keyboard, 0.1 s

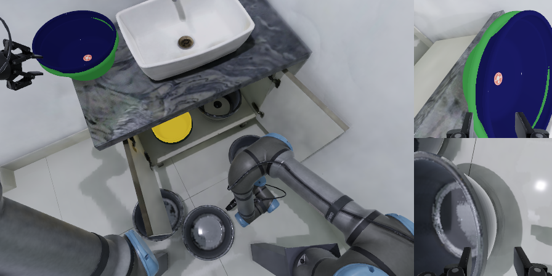R 136 1381 128, -41 85 -33, 61 52 59, 48. L -541 576 487, 21 74 65, 25 -68 69, 47. Camera 752, 0 93 38, 100 0 0

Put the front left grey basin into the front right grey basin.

-
